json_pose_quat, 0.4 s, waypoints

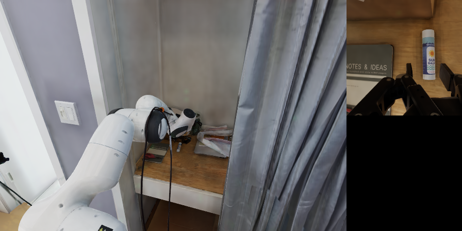R 790 226 75, 28 39 -88, 35 -89 -29, 43. Camera -75 -333 782, 74 51 -44, 57 -82 -1
{"arm": {"position": [0.790, 0.226, 0.075], "rotation": [0.177, -0.957, -0.152, -0.173], "gripper": 0.043}}

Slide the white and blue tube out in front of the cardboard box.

{"arm": {"position": [0.825, 0.241, 0.043], "rotation": [0.171, -0.959, -0.154, -0.165]}}
